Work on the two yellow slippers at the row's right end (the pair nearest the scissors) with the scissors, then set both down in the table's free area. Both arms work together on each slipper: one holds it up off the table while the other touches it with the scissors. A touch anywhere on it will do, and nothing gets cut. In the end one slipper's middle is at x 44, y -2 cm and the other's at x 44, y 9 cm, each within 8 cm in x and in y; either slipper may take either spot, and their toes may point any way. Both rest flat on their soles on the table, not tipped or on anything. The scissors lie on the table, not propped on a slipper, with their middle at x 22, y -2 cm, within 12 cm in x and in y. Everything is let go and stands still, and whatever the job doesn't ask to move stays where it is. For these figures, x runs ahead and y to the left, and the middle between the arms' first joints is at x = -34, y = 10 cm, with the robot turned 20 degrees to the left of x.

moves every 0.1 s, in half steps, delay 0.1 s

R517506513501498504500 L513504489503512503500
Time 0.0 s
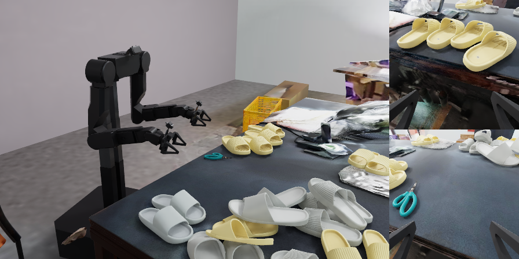C521 R486682655589533470467502405099e371684685 L522686763588537469466500406100e415683814

R535512526501494510500 L524512479504524505500
R574520552504488518500 L554516468509542507500
R599522569504484522500 L571528460514556510500
R614526582506482523500 L585534459519560510500
R613534583507482525500 L586542461520560514500
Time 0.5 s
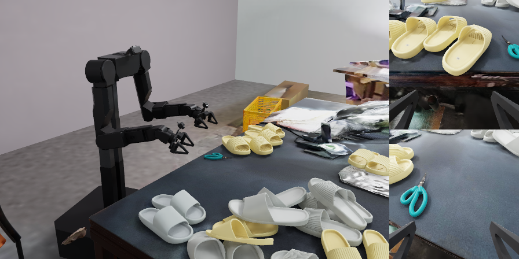C521 R502688667585548479476500403099e386684685 L532688751565544438430503428100e436677820

R607538580505482526500 L581546460518560515500
R602536576503482526500e614472487 L581548465517556517500
R578528559503486520500e589472481 L566544483514538516500
R557520541501488515500 L551536494511524513500
R525518521501496510500 L520534508508510510500
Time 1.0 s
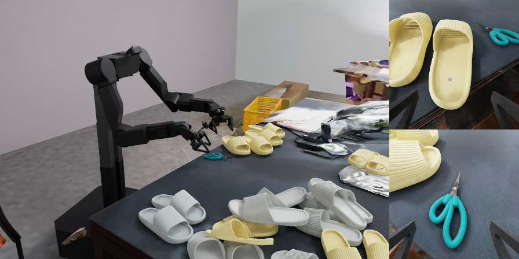C521 R523694682577563490488499401099e408680684 L547692738528555421405503469100e470661820

R511508513 L511532517507498508500
R505498509 L498518513
R504496505 L497512510
R504496505 L497512510
R503496503 L497512510
R503496503 L497512510
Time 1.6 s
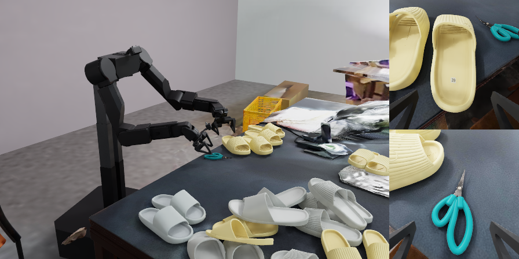C521 R524696683576565491489499401099e411679684 L548695739527558423405501468100e474658819

L498508507
L499504504
hold
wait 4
R514514497 L505518490
R526528497 L510534480
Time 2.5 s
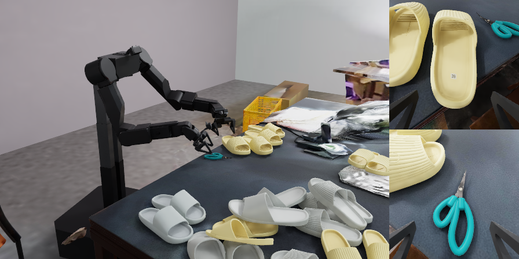C521 R525696683576564491489499401099e412679684 L548697740527557422405501468100e475658818

R526540497 L513544466
R521544499e521488482 L518530443498498501500
R513544500e514490480 L519512436
R509540495 L516506443
R500526483 L511498466
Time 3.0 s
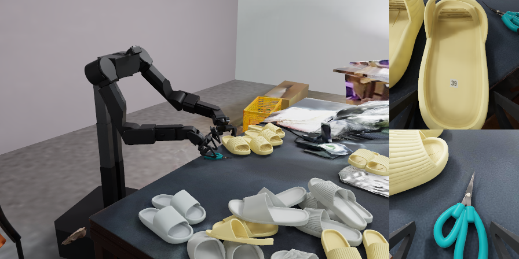C521 R531704685577564492490500401099e416676682 L551706733528558423406500466100e478656811

R495516487 L503498480
R496504489500500500460 L502494487499502498460
R496502489500500500460 L500494487499502498460
R495502487498502501465 L498498488500502500466
R496502489498500501478 L500496489500502500475
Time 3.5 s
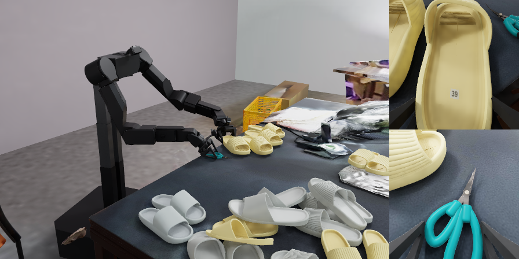C521 R531705684576564492489500401073e417676682 L552706732528558423406500466077e480655809

R497502492498500501478 L500496489500502500475
R497502492498500501478 L500496489500502500475
L499496492
L501498496
hold
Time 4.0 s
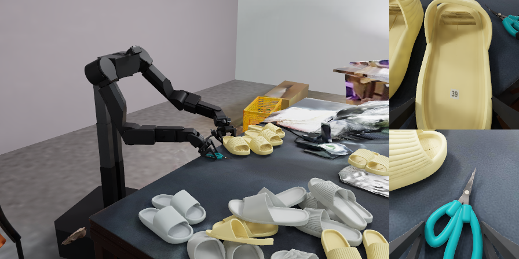C521 R531705683576564492489500401073e417676681 L552706730527558423406500467077e480655808

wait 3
R497478499
R499454498
R502410487500482500490 L498472494
R506374481500464500490 L493446487
R513346447493452498490 L486430450494484496490
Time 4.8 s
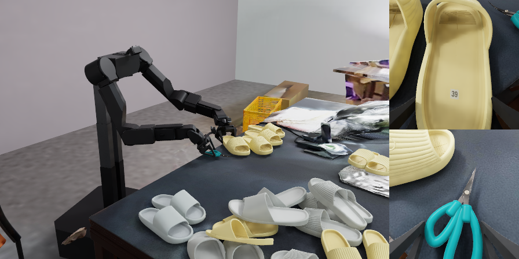C521 R528697683570571504504501400073e418672674 L552703730525562426406499467077e478658805

R514340438494442502490 L480428414494468494490
R514362438493446505490 L451432363488464496490
R517388441493452505490 L447428340487462492490
R535440468498470507490 L462434376488472491490
R556474478499492504490e558432477 L474446416490480495490
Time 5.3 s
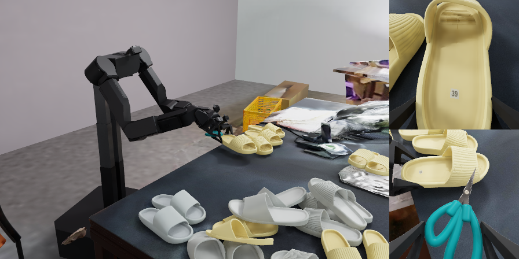C521 R531666671559575531548499413073e428656652 L545692702550560437422499438077e467669791

R556512503e550452497 L496472476497488497490
R549528512 L496486495
R530534513 L502490506
R512530517 L502490506
R505522513 L501490508
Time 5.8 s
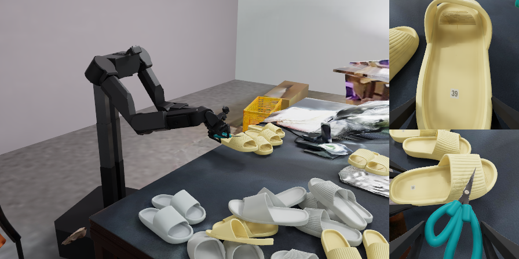C521 R539671670557576531549499413073e436647650 L544690699554560440425500434077e464670784

R505518513 L500490506e508498516
R503520514 L502492506e510496516
R501524515 L502498506
R501524515 L501496502
R501522515 L500496500
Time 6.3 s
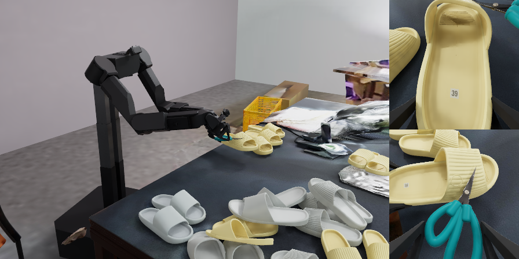C521 R540674670558575531549499413073e436647650 L544689700554559440425500433077e465670785

R501518515
R499514515 L502496499
R499512515 L499496498
R499510515
R499510515
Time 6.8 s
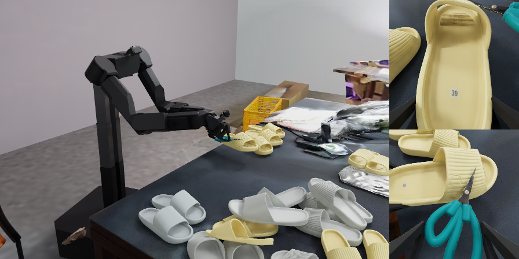C521 R541674670558575531549499413073e436647650 L544689700554559440426500433077e465670785

R499512515
R499510515
R499508515
R500508511 L501498496
R498508507 L501498497
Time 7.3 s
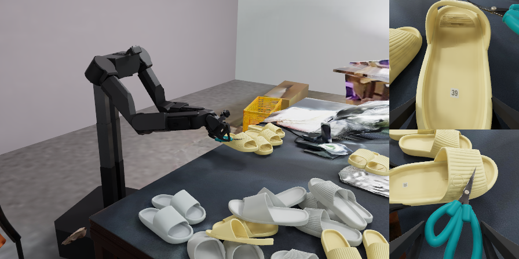C521 R541675671558575532549499413073e436647651 L545689701555559440426500433077e465670786

R498506505
R498504505
R498504505
R499504504
R499502503
hold
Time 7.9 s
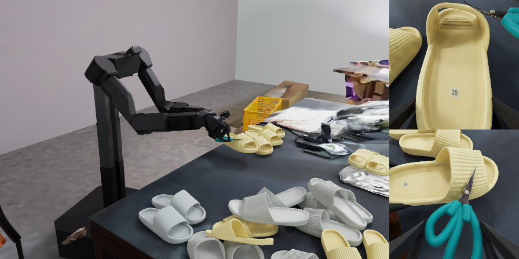C521 R541676671558575532549499413073e436648651 L545689701555559440426500433077e465670786

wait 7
R488488485
R475478471
R442474440502510493490 L489504476497504499490
R418472408502522487490 L479508454497510497490
R396476393502528482490 L458526417497518497490
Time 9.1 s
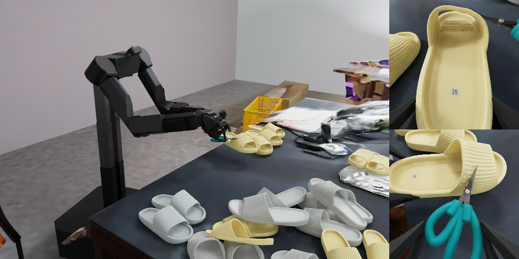C521 R530675666559575531546501411073e426653649 L543687695554555436423500436077e466668782

R394470400501530480490 L449542399495524498490
R397460409503528478490 L444562391497526499490e515476448
R397456409502528476490 L447574394501522497490e521468439
R398460405499530479490 L460586423507512502490
R399464409500528481490 L470596447509502507490
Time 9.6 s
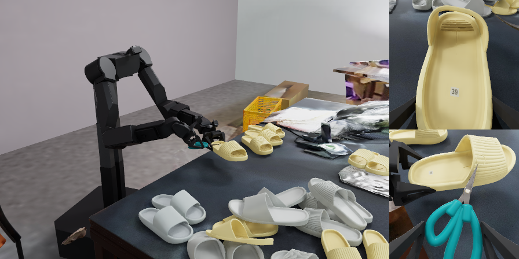C521 R504675646573566519524501403072e397665644 L531692666542545421412500453077e469663770

R426464431498520484490 L486592484511498507490
R448466444498516488490 L493584509511498507490
R477466466497510491490 L500558519510498503525
R491470474495506493490 L503540520509498501525
R499474479496504495490 L500522513506498500521
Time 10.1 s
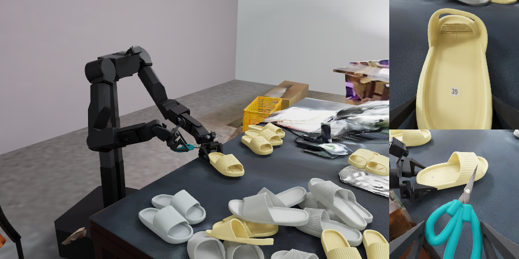C521 R493674639578561513515501401072e381667644 L530702662542547422412499453097e470660763

R500476477496504495490 L498524513507498502500
R500476477496504495490 L494526513505500502500
R500476477496504495490 L495526515505500502500
R500480481 L497526514505498502500
R503484490 L498520513
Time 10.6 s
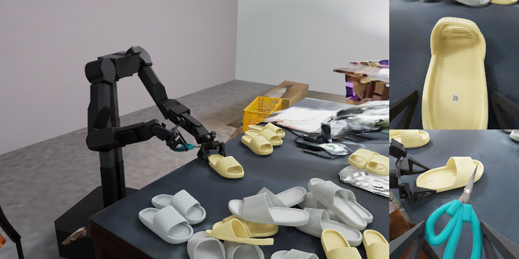C521 R492672637579561511513500401072e381667643 L530702662542547423412501452100e470660763

R502492495 L497518510
R501496497 L489514523e495516527
L481510536
L470500559
L466490570
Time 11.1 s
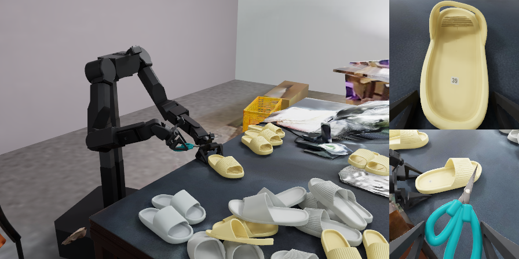C521 R492672637579560510513500401072e381667643 L526706668542551425412501452100e467664769

L468490560
L478490546
L491488522497500499460e499506532
L498492511497500499460e505500520
L501492502499502498460
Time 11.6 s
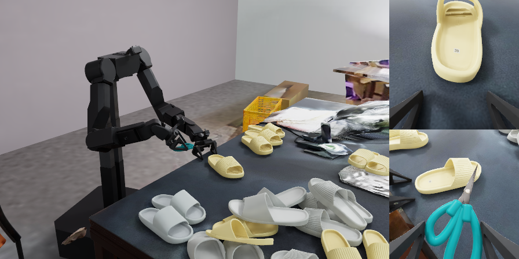C521 R492672636579560510513500401072e381667643 L522706678542549424413501451065e462671780

L499490498498502501470
L504490499497500499486
L504490501
L502494499
L502492499
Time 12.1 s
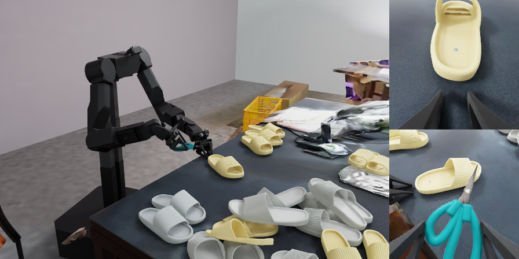C521 R492672636579560510513500401072e381667643 L521706678542549424412500452034e463670780

L502494499
L509496488
L515498476
L522500460
L523500445
L521504439
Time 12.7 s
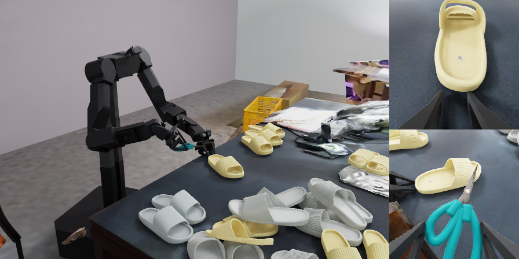C521 R492672636579560510513500401072e381667643 L526704673543547423413501452034e466667776

L523510445
L520514455505500502500
L516514460505500502500
L505514477e520466467
L497514491505502502500e512482485
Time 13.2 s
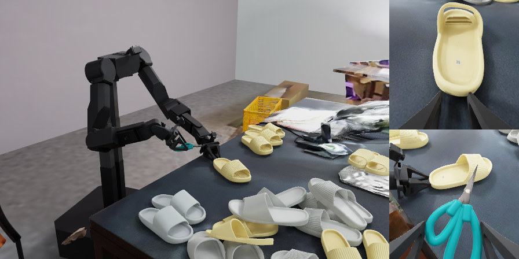C521 R492672636579560510513500401072e381667643 L531704662542547423413499451034e472658764

L494512500506502500500
L501510504
L500506500
L500506500
L500506500
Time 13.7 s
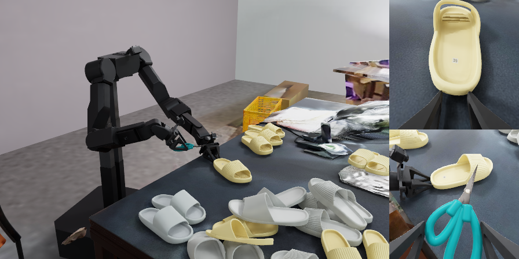C521 R492672636579560510513500401072e381667643 L530705662542549424412500452034e473657763

hold
hold
L499498496
L499498496
L499498496
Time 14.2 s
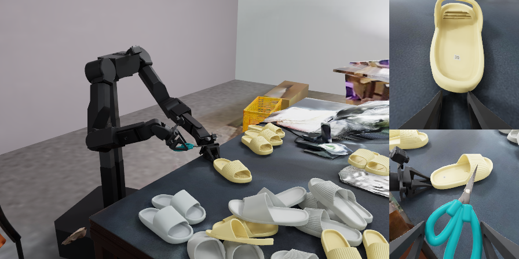C521 R492672636579560510513500401072e381667643 L530706663542550424412500452034e473657763

hold
hold
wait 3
L492480513
L486462526
L488432551492502496500
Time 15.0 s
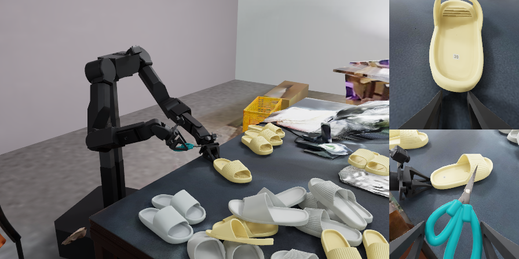C521 R492672636579560510513500401072e381667643 L529702663542551425412501452034e472658767

L492432579495500498500
L525444606492500496500
L547456613492502496500e517504607
L567474627
L569480633
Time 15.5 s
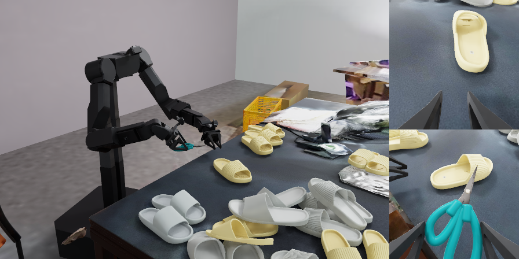C521 R492672636579560510513500401072e381667643 L535693688541550424412500453034e473663788

L569476628
L569474626
L575476626
L578482629
L584502623506474504491
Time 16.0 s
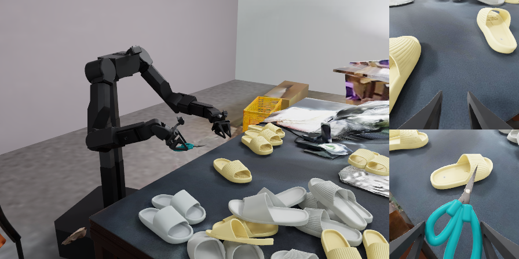C521 R492672636579560510513500401072e381667643 L551688716540548422411500454034e477659806

L590518621512450510491
L574526593511444513485
L566534576512444515491
L544534552509458514491
L530526532506472511500
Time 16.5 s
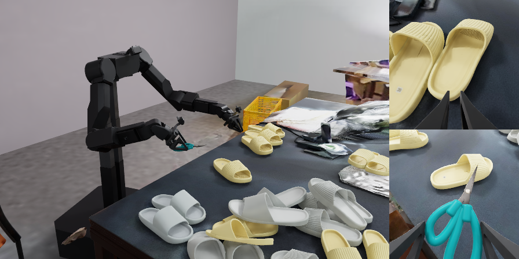C521 R492672636579560510513500401072e381667643 L572694741565561454442500419013e479656810

L521506516503486503500
L508498506e499504490
Le494508496
L495508498
L495508498
